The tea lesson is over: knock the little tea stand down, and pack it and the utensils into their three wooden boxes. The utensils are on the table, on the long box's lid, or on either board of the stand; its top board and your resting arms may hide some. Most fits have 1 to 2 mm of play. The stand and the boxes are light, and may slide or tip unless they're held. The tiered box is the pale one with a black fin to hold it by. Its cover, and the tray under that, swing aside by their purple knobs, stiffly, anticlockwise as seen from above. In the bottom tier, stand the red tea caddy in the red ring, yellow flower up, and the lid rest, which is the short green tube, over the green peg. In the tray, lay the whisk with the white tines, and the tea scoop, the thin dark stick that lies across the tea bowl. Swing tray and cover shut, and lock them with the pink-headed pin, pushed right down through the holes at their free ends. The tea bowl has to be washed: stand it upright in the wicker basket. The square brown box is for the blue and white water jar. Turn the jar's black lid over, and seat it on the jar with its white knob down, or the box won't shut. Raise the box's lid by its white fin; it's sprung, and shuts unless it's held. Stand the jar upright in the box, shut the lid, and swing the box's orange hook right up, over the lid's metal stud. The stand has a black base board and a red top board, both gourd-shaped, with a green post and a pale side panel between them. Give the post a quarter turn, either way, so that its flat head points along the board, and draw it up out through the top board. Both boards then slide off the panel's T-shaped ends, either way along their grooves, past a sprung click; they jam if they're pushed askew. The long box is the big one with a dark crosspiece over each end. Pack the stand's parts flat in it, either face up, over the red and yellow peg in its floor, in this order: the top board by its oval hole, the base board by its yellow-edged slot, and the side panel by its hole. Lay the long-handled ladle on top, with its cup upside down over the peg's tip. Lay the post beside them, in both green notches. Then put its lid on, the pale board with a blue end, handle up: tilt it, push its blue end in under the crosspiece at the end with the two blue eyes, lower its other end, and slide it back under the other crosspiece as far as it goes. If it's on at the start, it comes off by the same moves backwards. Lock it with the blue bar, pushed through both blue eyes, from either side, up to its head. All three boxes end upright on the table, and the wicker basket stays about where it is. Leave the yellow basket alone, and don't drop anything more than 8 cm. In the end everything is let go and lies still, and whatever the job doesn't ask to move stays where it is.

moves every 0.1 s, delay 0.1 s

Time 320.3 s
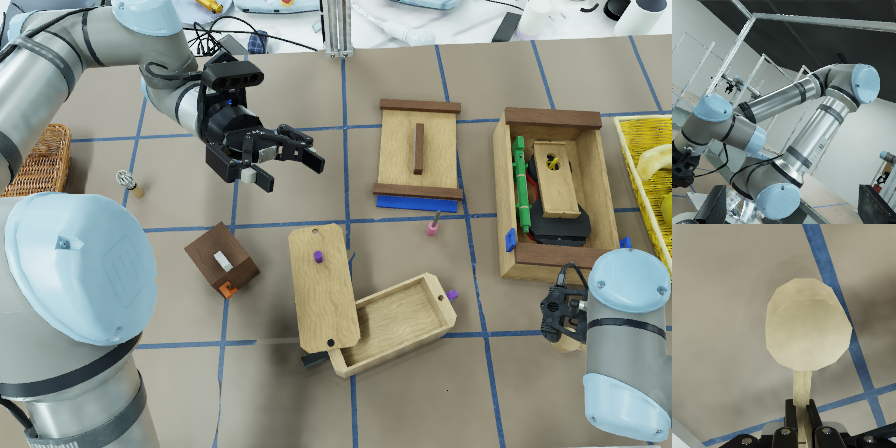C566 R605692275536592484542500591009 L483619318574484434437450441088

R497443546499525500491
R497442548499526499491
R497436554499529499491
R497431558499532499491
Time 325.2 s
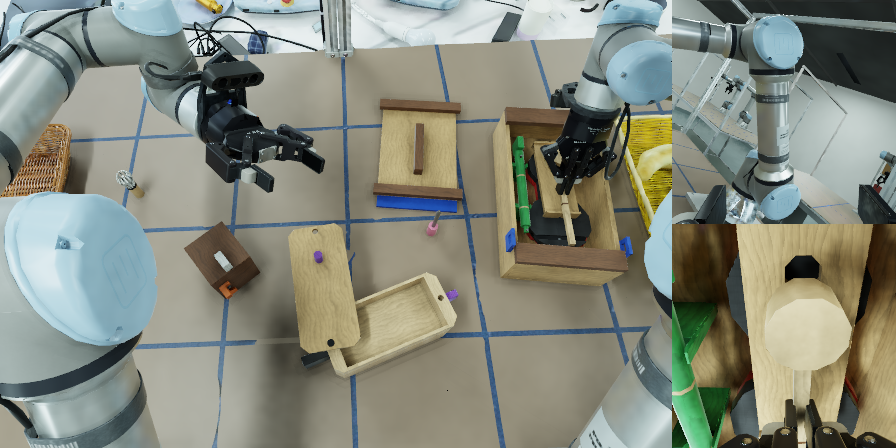C566 R600690350497590456600500494010 L483619318574484434437450441088

R500502499499500500514
R500502499499500500514
R500501499499500500514
R500500500499500499514
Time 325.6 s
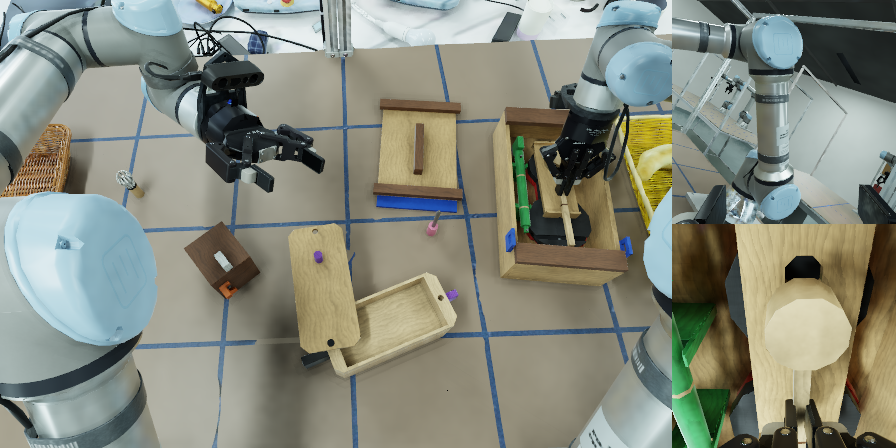C566 R600690350497590456600500494014 L483619318574484434437450441088

R500491505500500499505
R500482509
R500474513
R501468516
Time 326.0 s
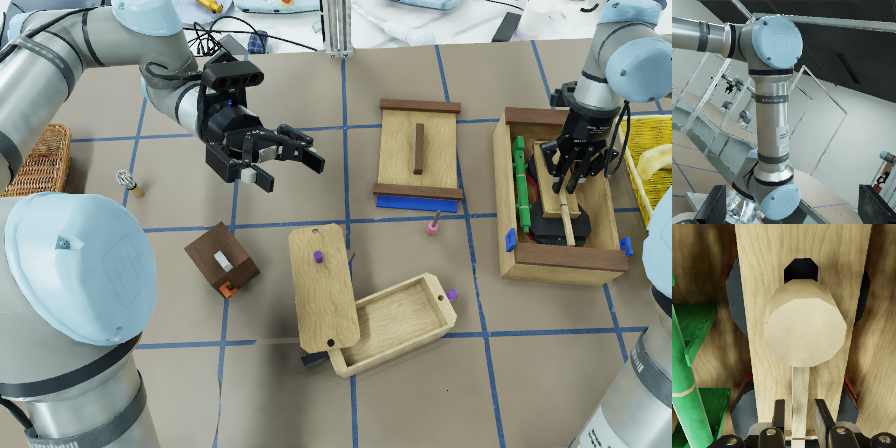C566 R600689351497590456600500493024 L483619318574484434437450441088

R488459519508500499515
R476452521516501499515
R464445523524502498515
R456440524529502498515
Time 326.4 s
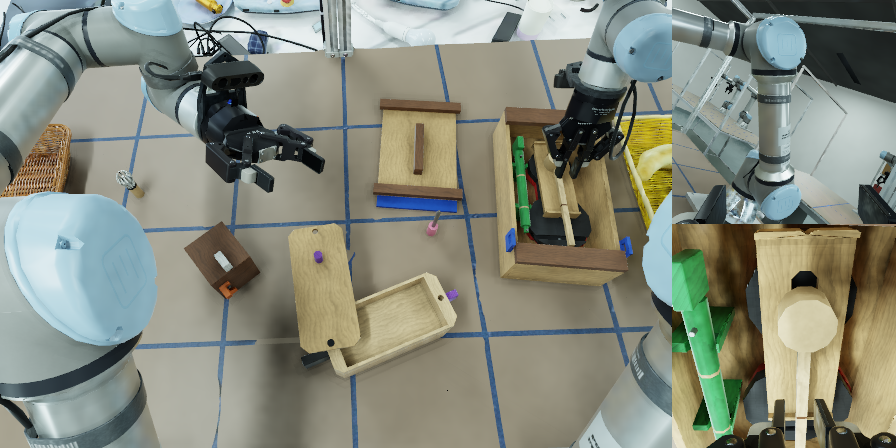C566 R598680355498592460600499493030 L483619318574484434437450441088

R464453517524502498500
R474467511517501499500
R484481506510501500500
R492490503505500500500
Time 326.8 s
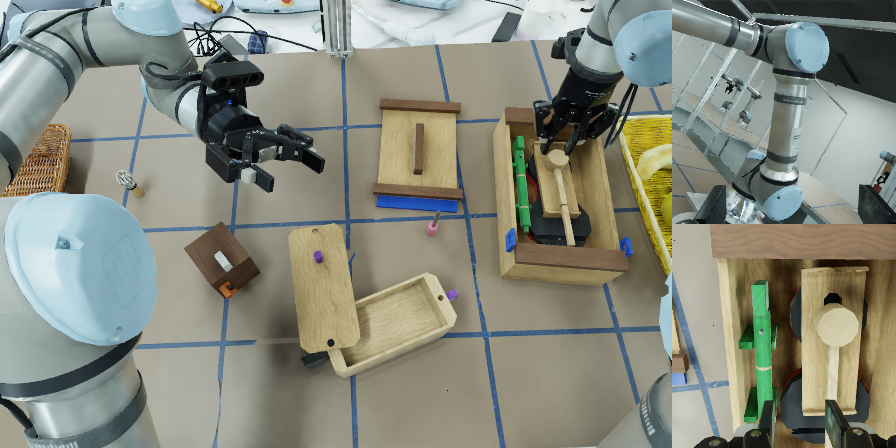C566 R590668360499598480600500491038 L483619318574484434437450441088

R495495501
R497497500
R498498500
hold
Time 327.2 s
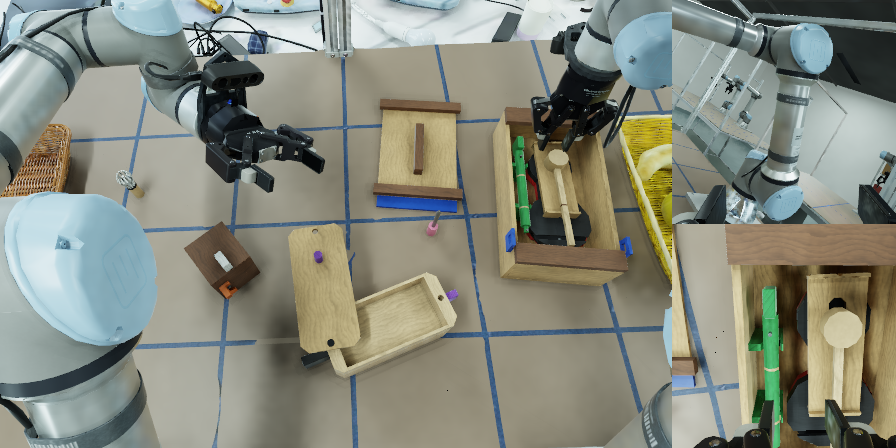C566 R588667361499598483600500491038 L483619318574484434437450441088

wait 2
R486505509502500499500
R452521533505500498500
R404541559510501498500
R411539554509501498500
R375553563512501499500
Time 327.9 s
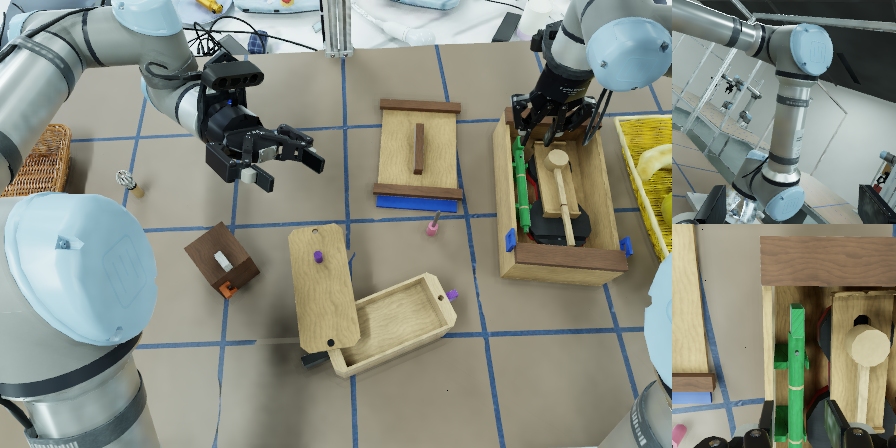C566 R579670367500599486600499491038 L483619318574484434437450441088

R402541545509501499500
R383548544511501500500
R394543534509501501500
R418533524507501501500
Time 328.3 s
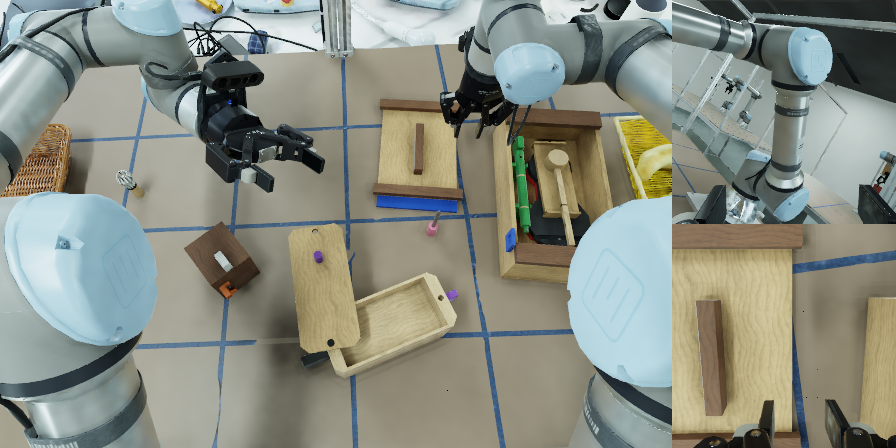C566 R552681380501600495599499490038 L483619318574484434437450441088

R445523514505500501500
R470513507
R485507503
R493504502
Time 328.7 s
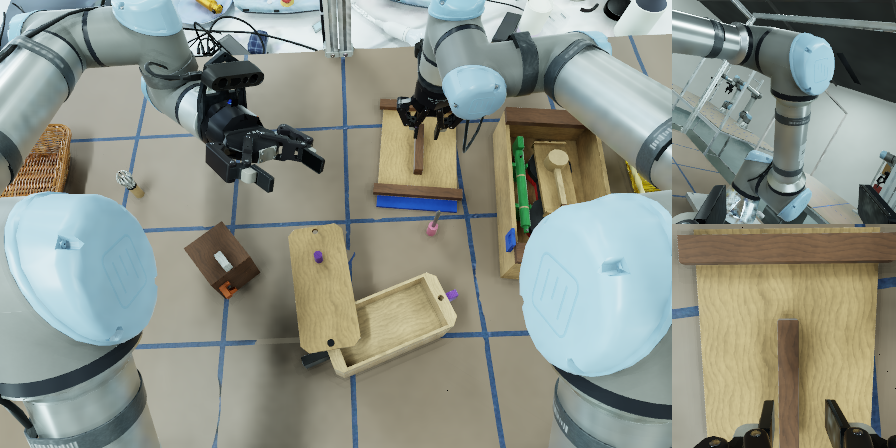C566 R536688384500600500599500490038 L483619318574484434437450441088

R497502501
R499502501
hold
hold
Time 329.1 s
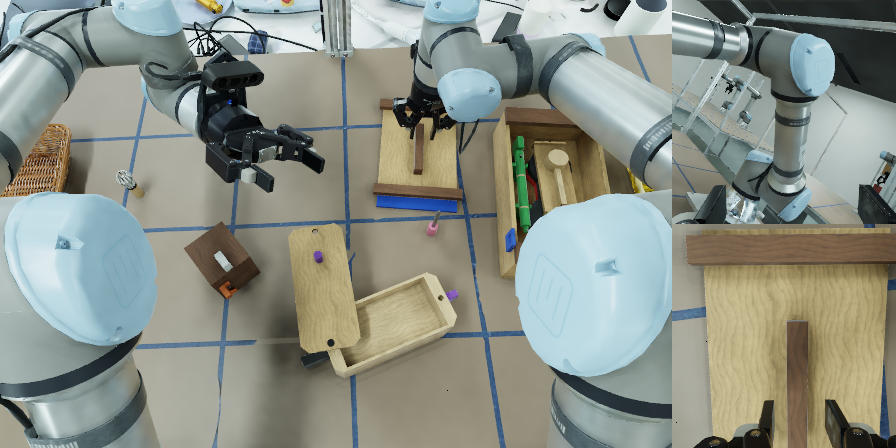C566 R535688384500600501599500490038 L483619318574484434437450441088

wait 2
R501505500
R501510500
R501515500
R501518499
R501522499
R501523499
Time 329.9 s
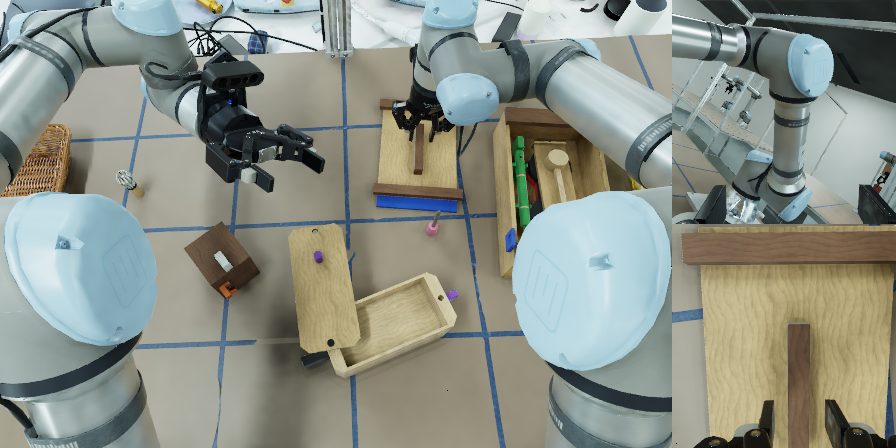C566 R535691384500600501599500490038 L483619318574484434437450441088

R501522499
R501522499
R501523499
R501521499
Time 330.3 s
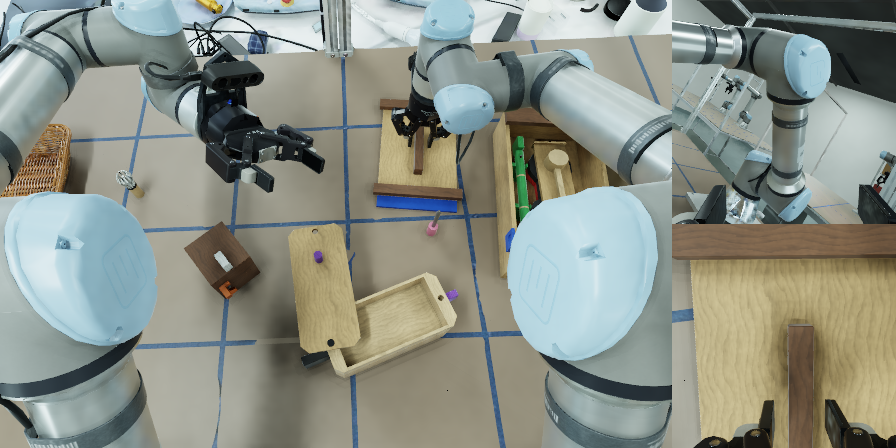C566 R535696384500600501599500490038 L483619318574484434437450441088

R501516499
R501511499
R501505499499500500462
R501502499499500500462
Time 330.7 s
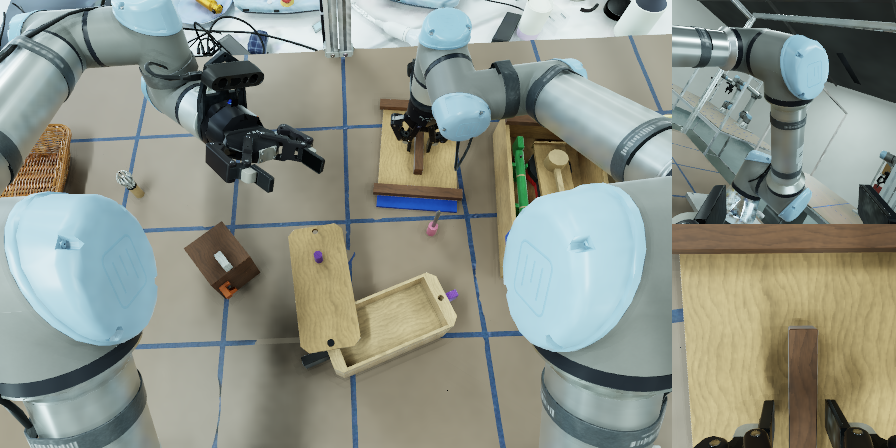C566 R535700384500600501599500490038 L483619318574484434437450441088

R501500499499500500462
hold
R501498500500500500478
R501498500500500500481
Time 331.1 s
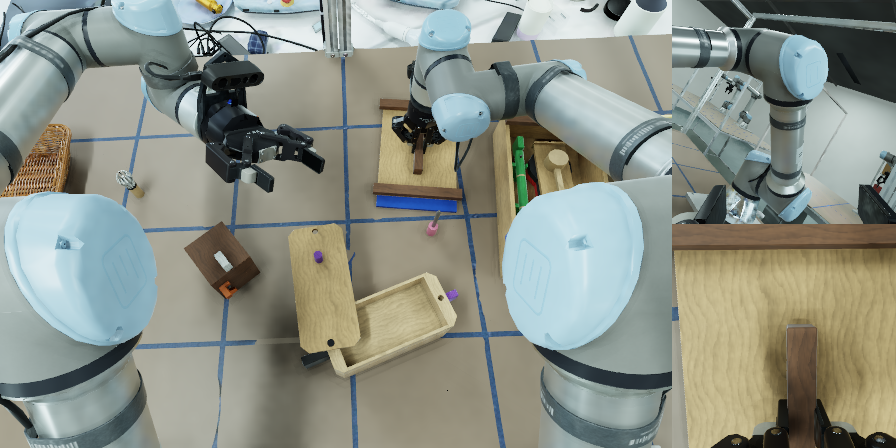C566 R535701384500600500599500490019 L483619318574484434437450441088

R501488500500500500481
R501478500500500500481
R501464500
R500450501
R500442500
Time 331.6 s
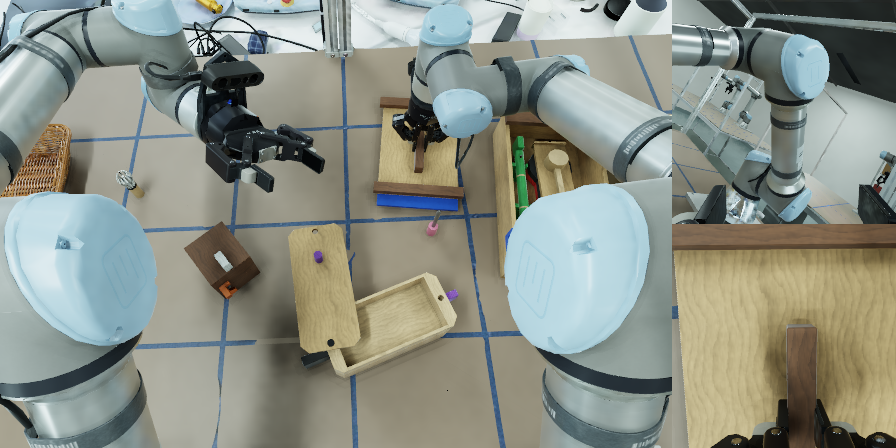C566 R535698384500600500599500490019 L483619318574484434437450441088

R500437500
R500450500
R500464500
R500477500
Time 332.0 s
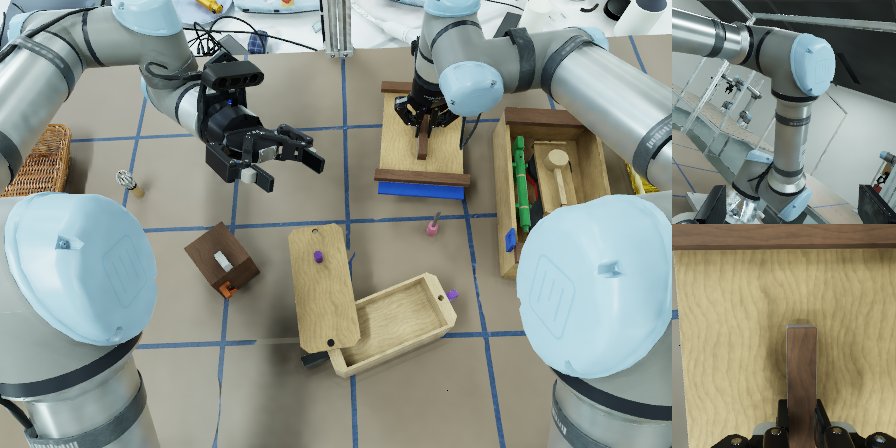C566 R535685384500600500599500490019 L483619318574484434437450441088

R500486500
R500492500
R500497500
hold
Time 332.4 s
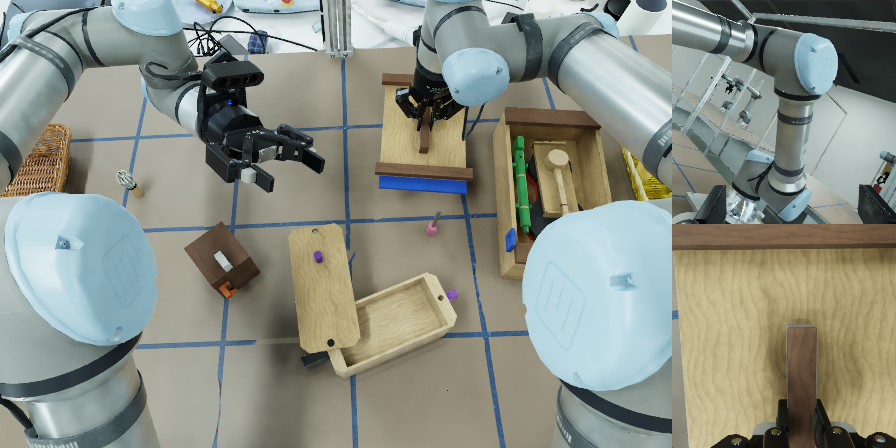C566 R535680384500600500599500490019 L483619318574484434437450441088

R500503501
R500504500
R500504500
R500504500
R500504500
R500504500
R500504500
R500504500
R500504500
R500504500
R500504500
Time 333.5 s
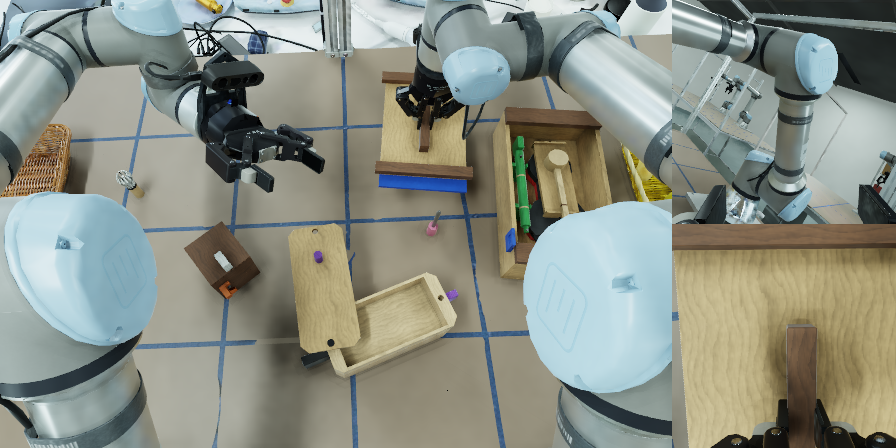C566 R535680384500600500599500490019 L483619318574484434437450441088

R500503500
hold
hold
hold
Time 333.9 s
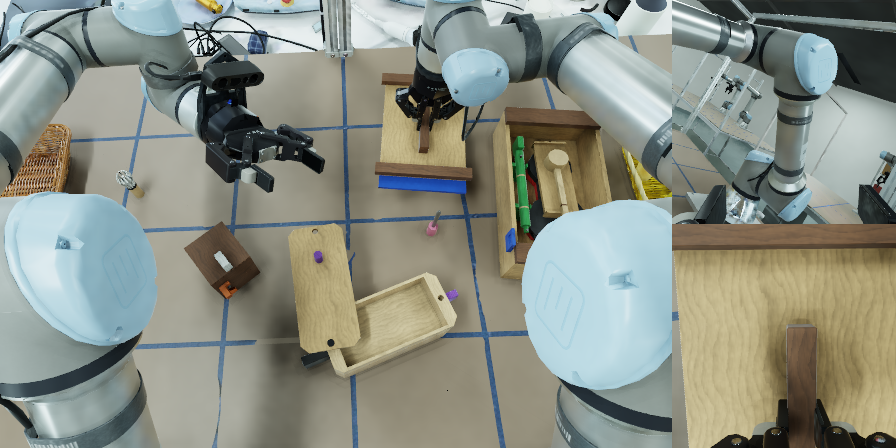C566 R535681384500600500599500490019 L483619318574484434437450441088

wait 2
R510494497
R537482492503500500490
R575464482505500501490
R612447468509501501490
R598454470508500501490
R614450454509500500490
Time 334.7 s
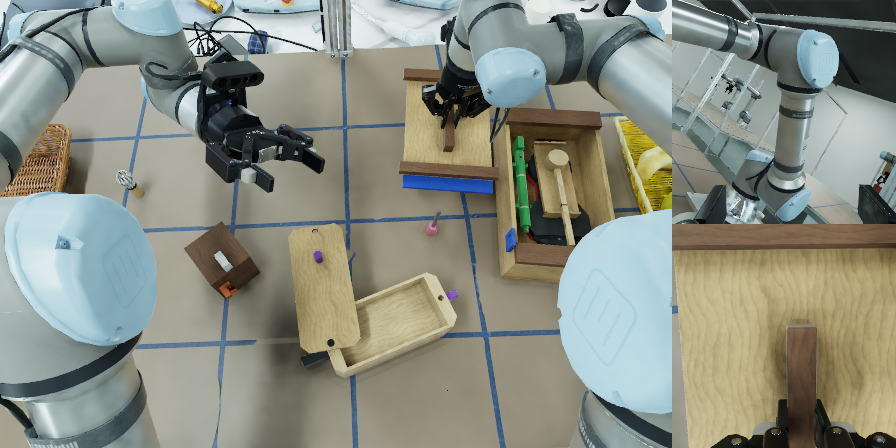C566 R550674381499600503599501490019 L483619318574484434437450441088

R619451439510500499490
R596461448508500499490
R595463438509500498490
R583470437508500497490
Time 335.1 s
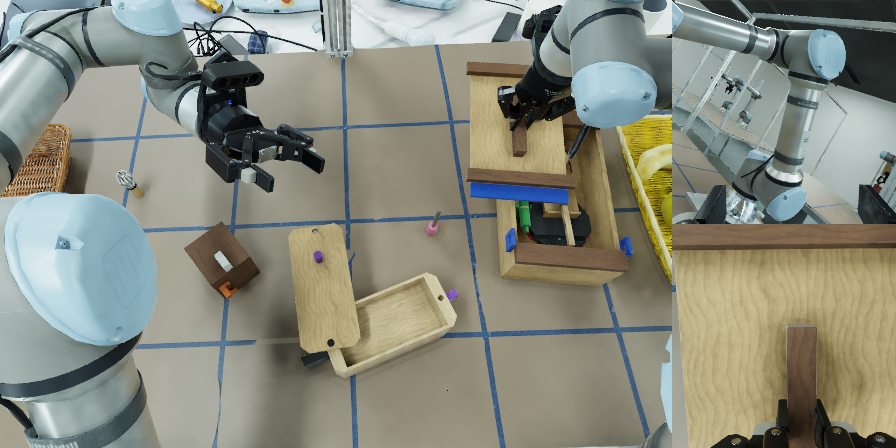C566 R577663369499599511599502490019 L483619318574484434437450441088

R568477444507501497490
R548484459505501498490
R529490474503501498490
R515494486
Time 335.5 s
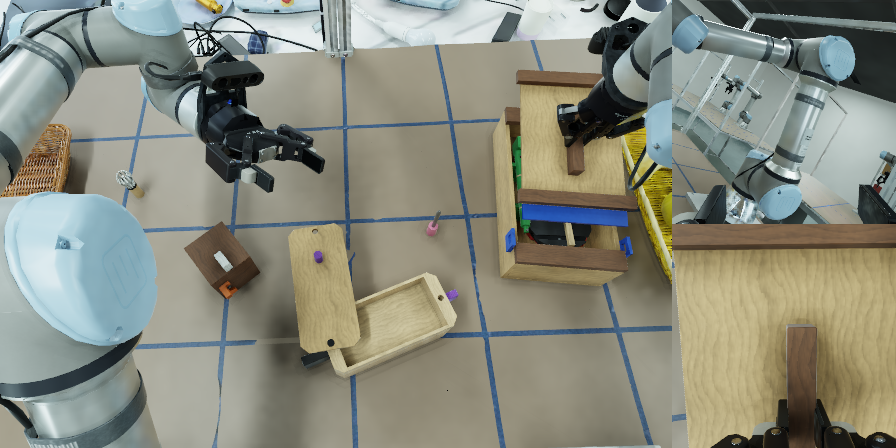C566 R594657356501599516599500490019 L483619318574484434437450441088

R507496493
R504498497
R502498499
R502499500
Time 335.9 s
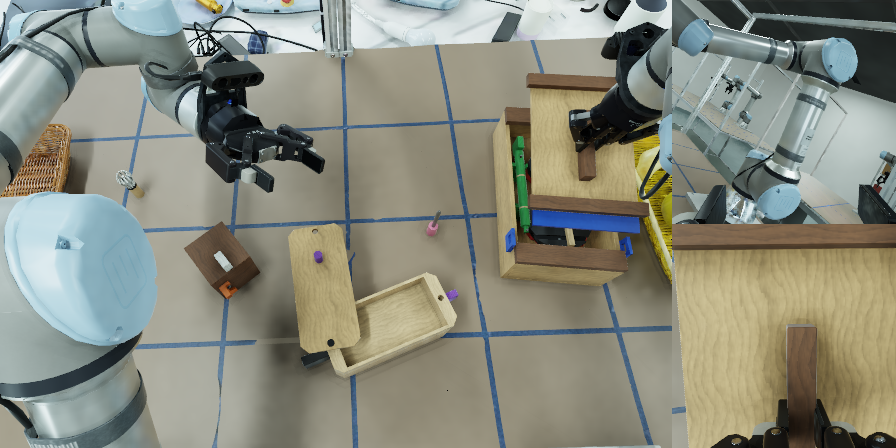C566 R596656354502598517599500489019 L483619318574484434437450441088

hold
R501512501
R500536502
R500548501
R500544501
R500532500
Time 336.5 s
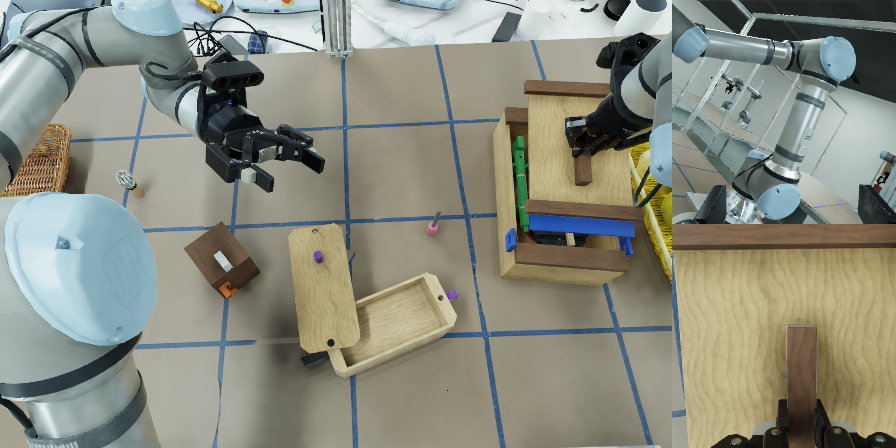C566 R597662354502598518599500489019 L483619318574484434437450441088

R500519500
R500510500
R500505501
R500502501
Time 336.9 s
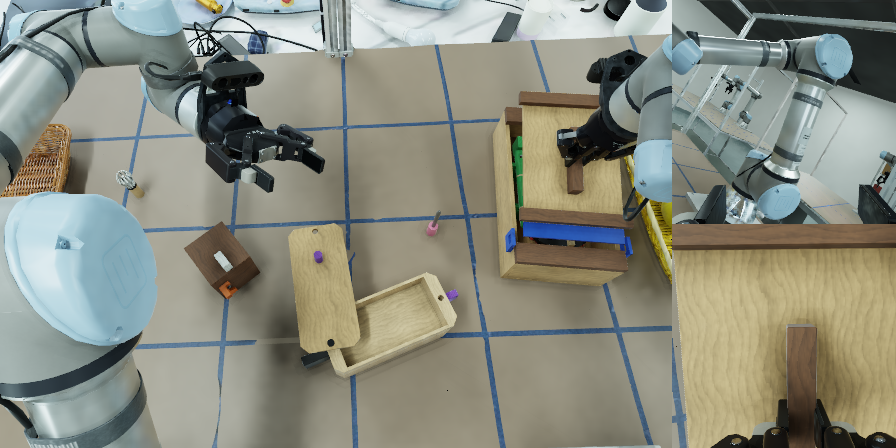C566 R597668353502598518599500489019 L483619318574484434437450441088

hold
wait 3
R499504501500499503490
R498508501501498506490
R498511501501498508490
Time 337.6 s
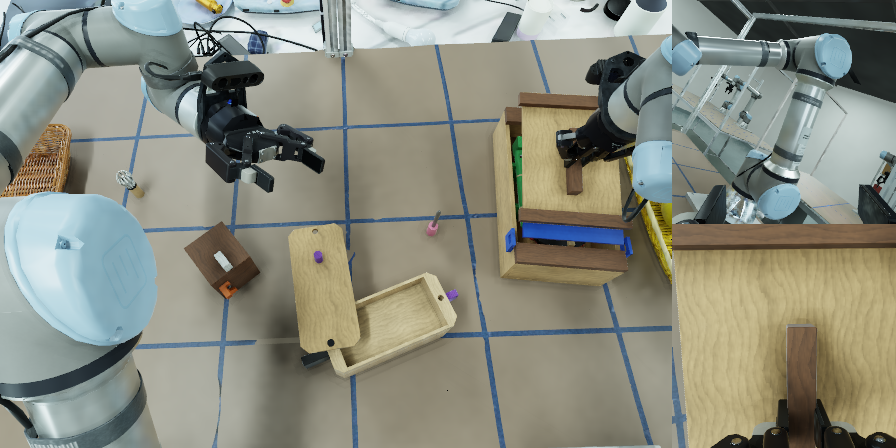C566 R597669354502598517599500489019 L483619318574484434437450441088

R498513501501498507490
R499515500500499505490
R499515500500499503490
R499511500
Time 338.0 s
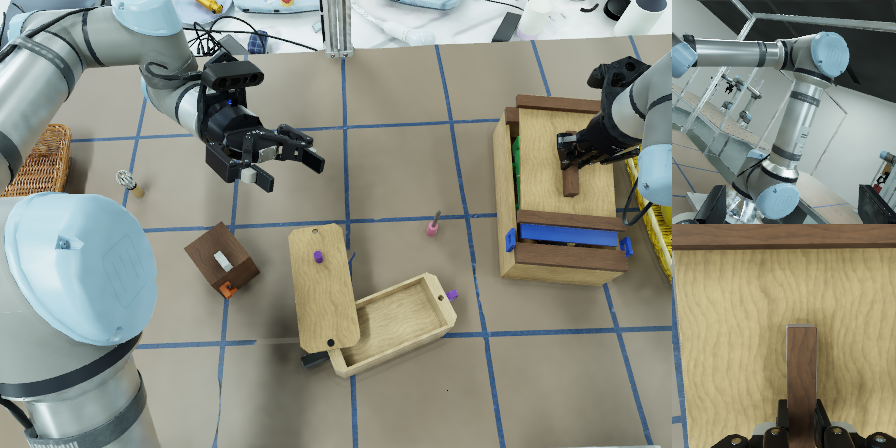C566 R596672354496598518599506491019 L483619318574484434437450441088

R499508500
R501505500
R504504499
R504502499
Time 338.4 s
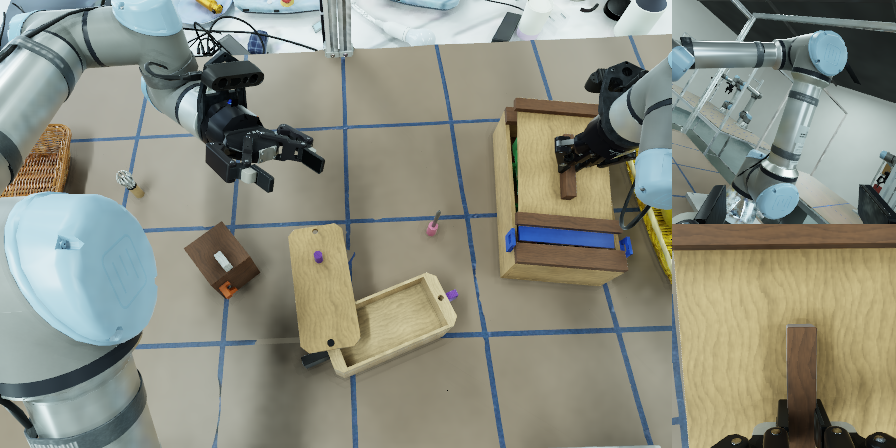C566 R596674354495598518599507491019 L483619318574484434437450441088

R503502499
R501505500500501497490
R500509500499502493490
R500509500499502493490
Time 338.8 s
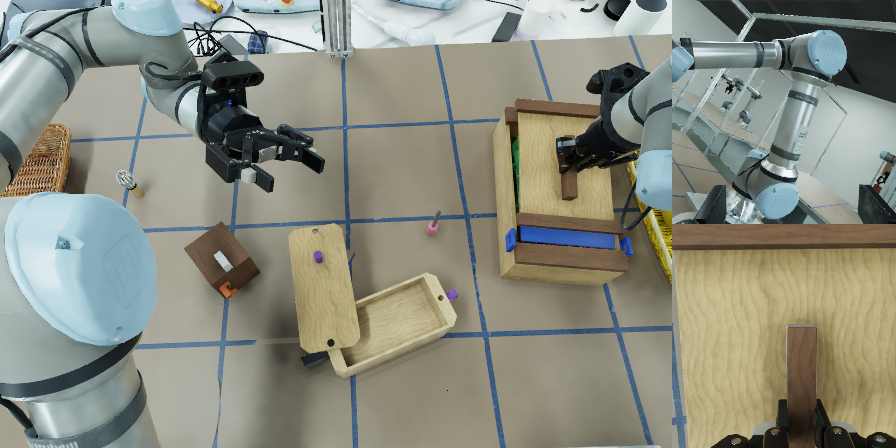C566 R597674354496598518599506491019 L483619318574484434437450441088

R499507499499501494490
R499505498500501496490
R499503497
R499501497
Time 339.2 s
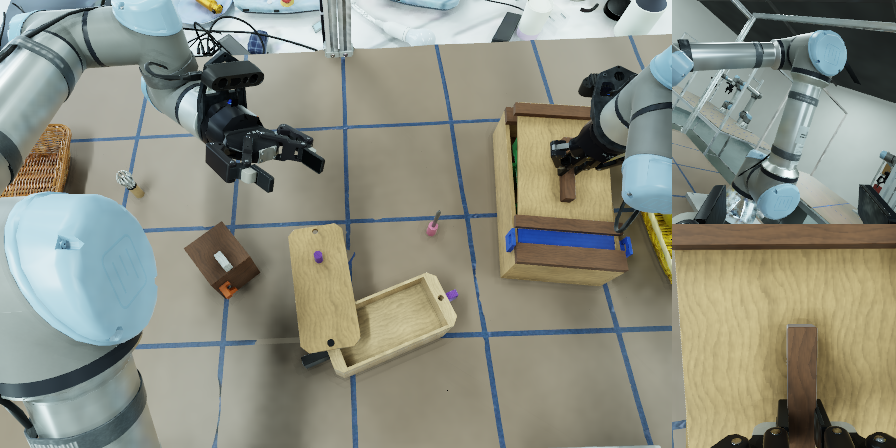C566 R597676354501598517599501490019 L483619318574484434437450441088

R498501493499500500490
R498501490
R497501488
R498501487498500500490
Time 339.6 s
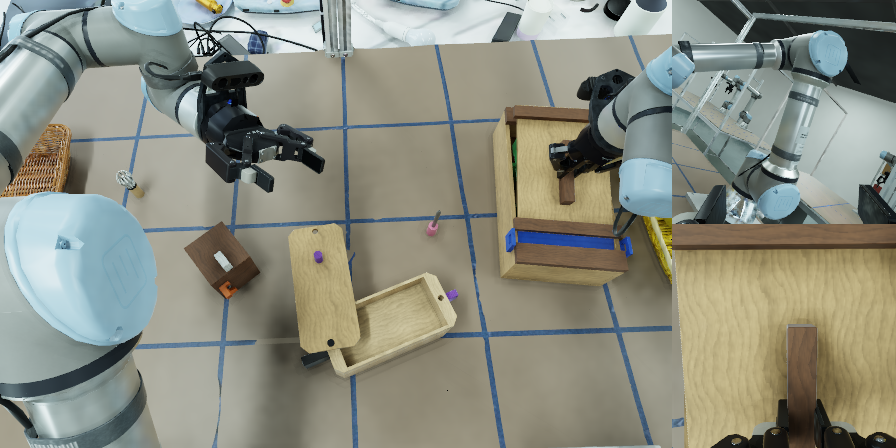C566 R597677352502599517599500490019 L483619318574484434437450441088

R498501487
R498501487
R499501488498500500490
R499501489
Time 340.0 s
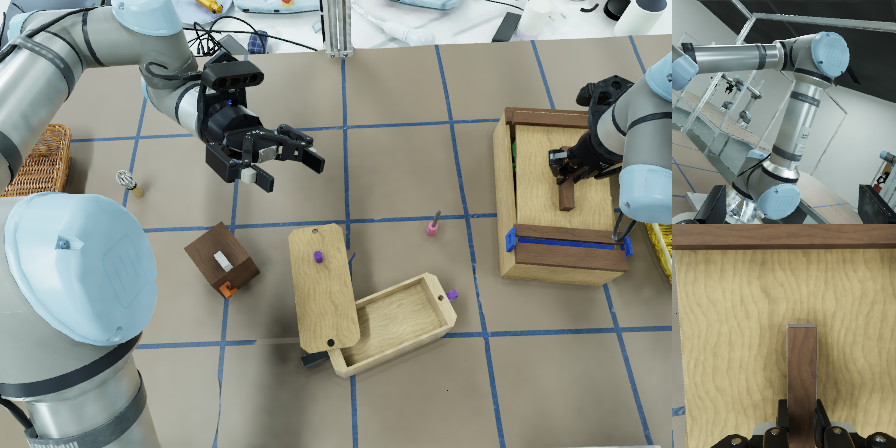C566 R596677349502599516599500490019 L483619318574484434437450441088

R499501491
R499502494497500500490
R500503496496500501490
R500504498495500501490
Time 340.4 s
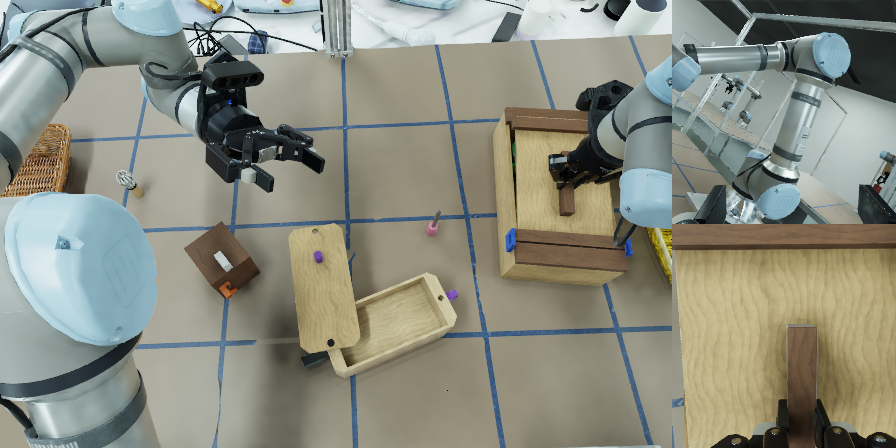C566 R596678347501599514599500490019 L483619318574484434437450441088

R500504500495500501490
R500504500495500501490
R500504501495500500490
R500504501496500500490
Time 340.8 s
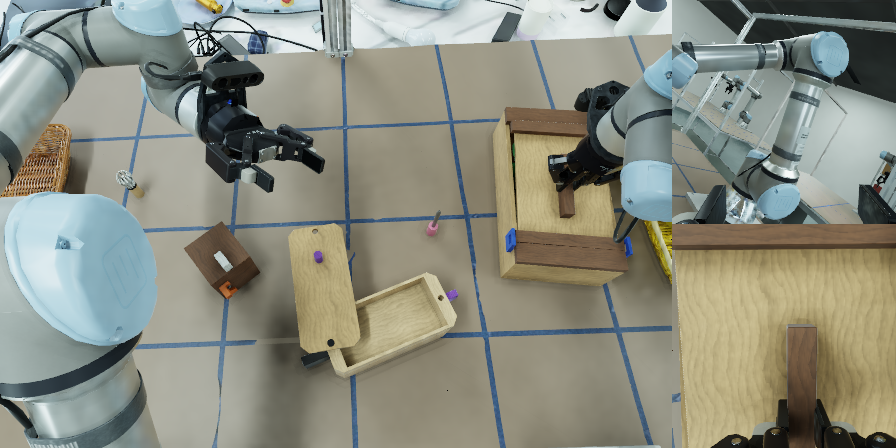C566 R596679347501600510599500490019 L483619318574484434437450441088

R500504501496500500490
R500504501496500500490
R500504501496500501490
R499503501496500501490
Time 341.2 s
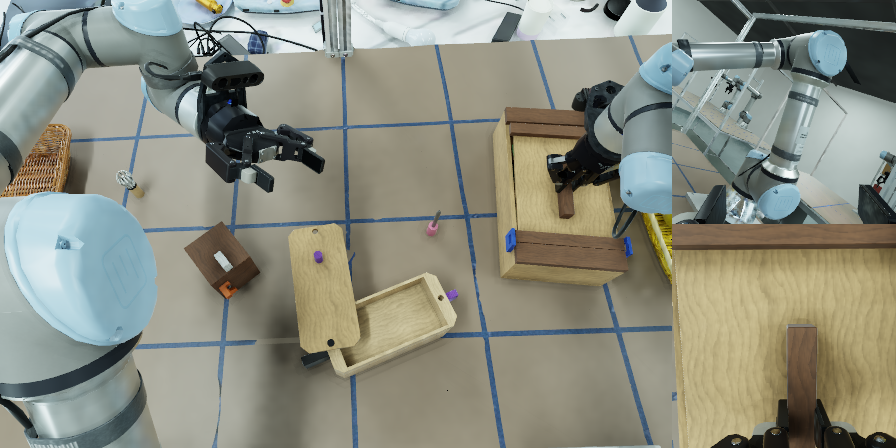C566 R596680347501600506599500490019 L483619318574484434437450441088

R499503501496500501490
R499503501496500500490
R500504501496500500490
R500504501496500500490
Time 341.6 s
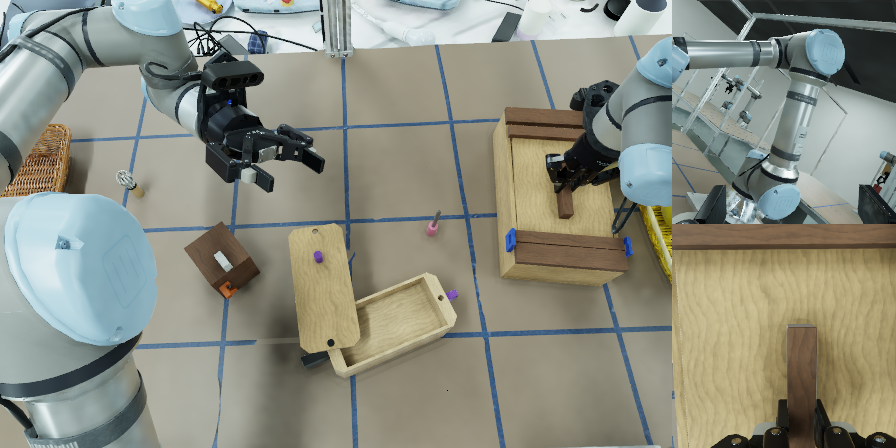C566 R596681347500600503599500490019 L483619318574484434437450441088

R500503501
hold
hold
hold
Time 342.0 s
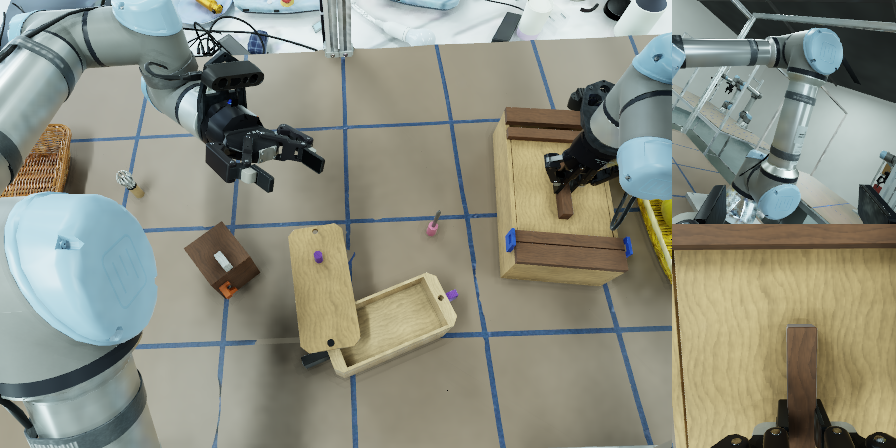C566 R596682347500600500599500490019 L483619318574484434437450441088

hold
hold
hold
hold
R500500499501500500514
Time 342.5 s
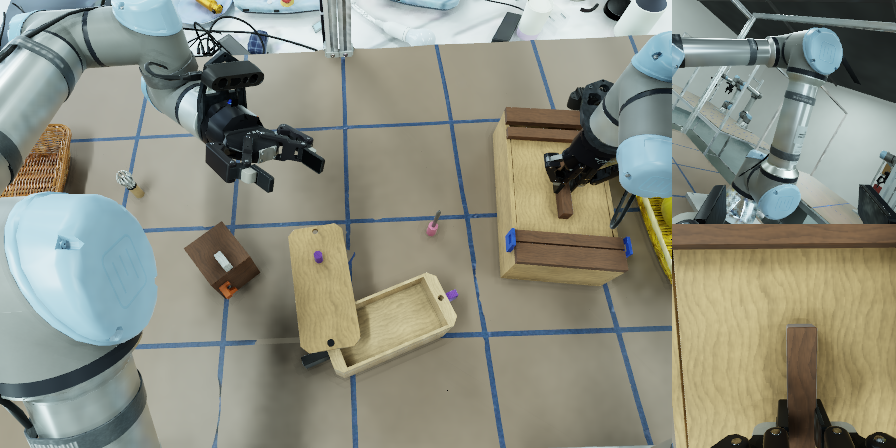C566 R596682347500600500599500490019 L483619318574484434437450441088

R500500499501500500511
R500500499501500500511
R500500499500500500511
R499499493500500500505
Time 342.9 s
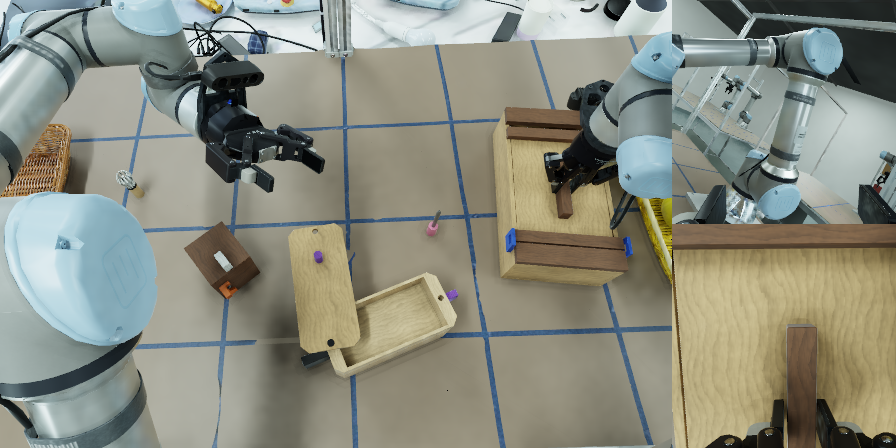C566 R596682347500600500599500490028 L483619318574484434437450441088

R498498488
R498498482
R498498479
R498497477
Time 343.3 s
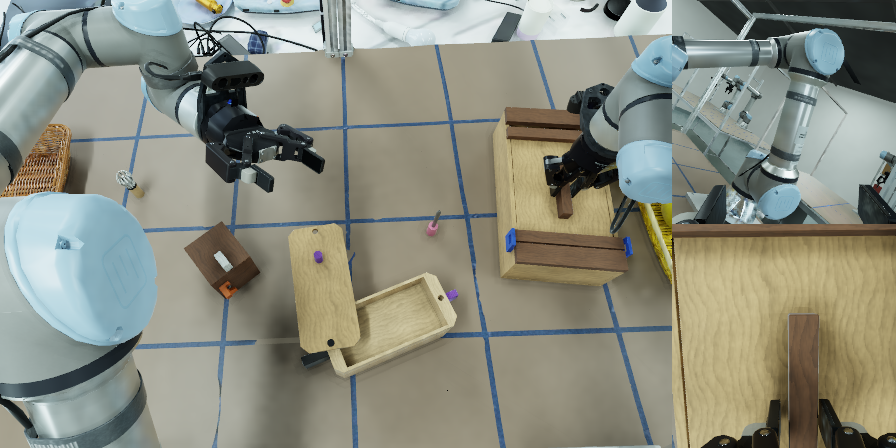C566 R596682345500600500599500489030 L483619318574484434437450441088

R498497476
R498497479
R498498478
R498498478
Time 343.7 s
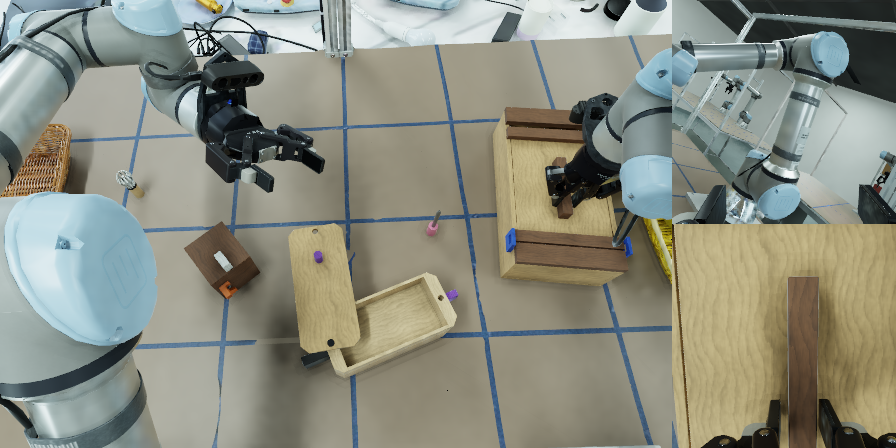C566 R595681340500600500599500489030 L483619318574484434437450441088

R498498477
R498497476
R498497476
R498497475
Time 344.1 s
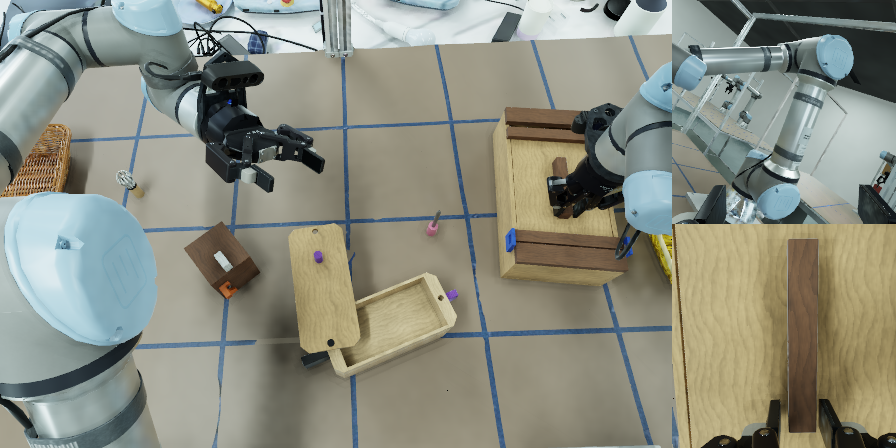C566 R594681334500600500599500489030 L483619318574484434437450441088

R498498478
R499498484
R500499490
R500499495
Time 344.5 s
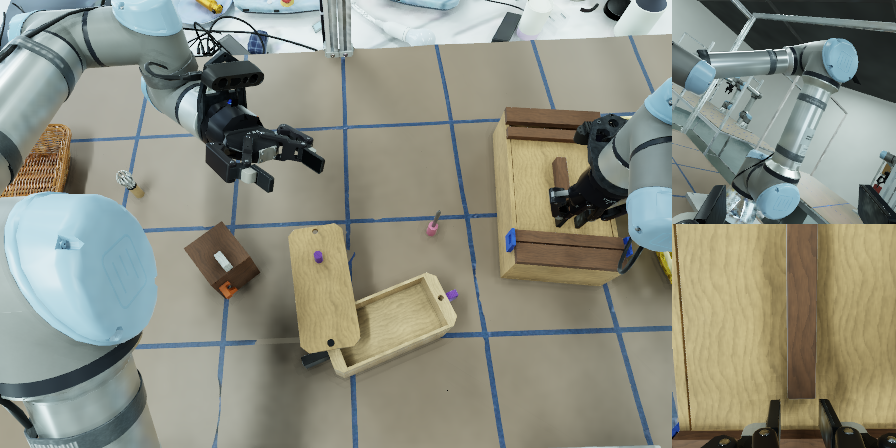C566 R594680329500600500599500489030 L483619318574484434437450441088

R500499498
R500500499501500500472
R500500499501500500472
R500500499501500500472
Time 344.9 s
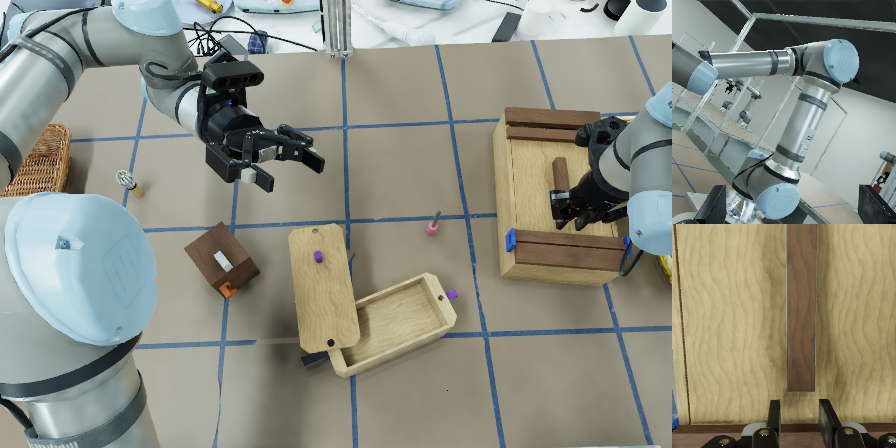C566 R594680328500600500599500489030 L483619318574484434437450441088

hold
R500499500500500500488
hold
hold
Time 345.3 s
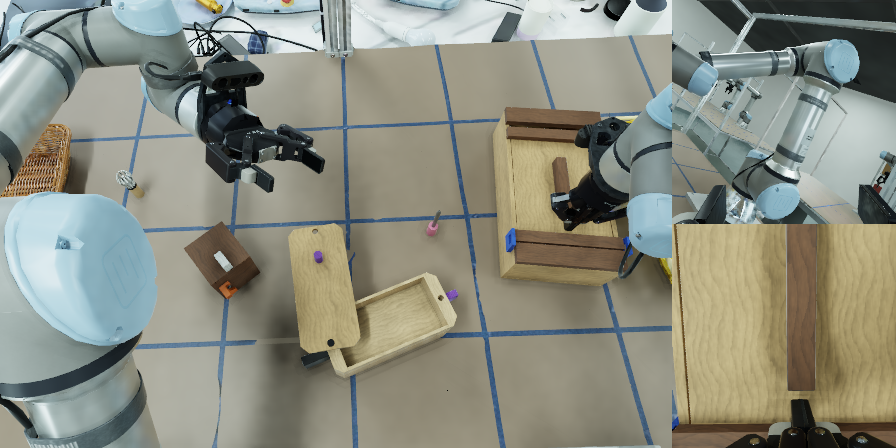C566 R594680328500600500599500489002 L483619318574484434437450441088

hold
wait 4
R501501504
R501501508
R502501512
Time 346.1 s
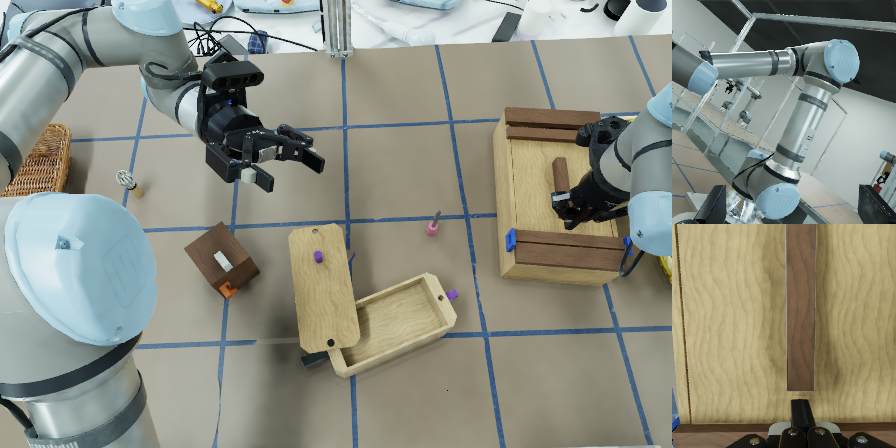C566 R594680329500600500599500489002 L483619318574484434437450441088

R502501514
R502501516
R502501516
R501501513
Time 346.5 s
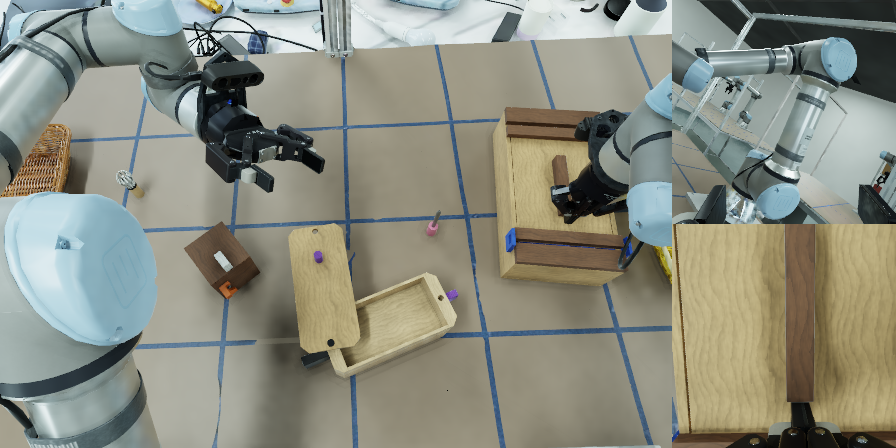C566 R595680332500600500599500489002 L483619318574484434437450441088

R501500508
R500500505
R500500503
R499498498
